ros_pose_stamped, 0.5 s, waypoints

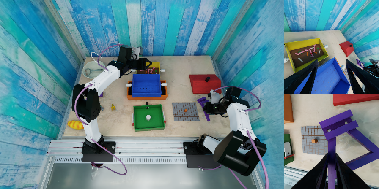R 217 -350 98, 34 20 -92, 1 -98 -21, 16. L 475 16 231, 51 -71 -49, -49 -70 52, 68. Camera -108 22 852, 49 3 -87, 1 -100 -2
right_pose: {position: {x: 0.2169, y: -0.3498, z: 0.0977}, orientation: {x: -0.979, y: 0.013, z: -0.173, w: 0.105}}
right_gripper: {position: 0.0159}
left_pose: {position: {x: 0.4748, y: 0.0155, z: 0.2306}, orientation: {x: 0.851, y: -0.136, z: 0.355, w: 0.362}}
left_gripper: {position: 0.0676}

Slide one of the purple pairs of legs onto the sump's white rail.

right_pose: {position: {x: 0.2155, y: -0.2939, z: 0.1479}, orientation: {x: -0.961, y: 0.126, z: -0.101, w: 0.224}}
right_gripper: {position: 0.0000}
left_pose: {position: {x: 0.3902, y: 0.0084, z: 0.2597}, orientation: {x: 0.762, y: -0.179, z: 0.421, w: 0.459}}
left_gripper: {position: 0.0680}
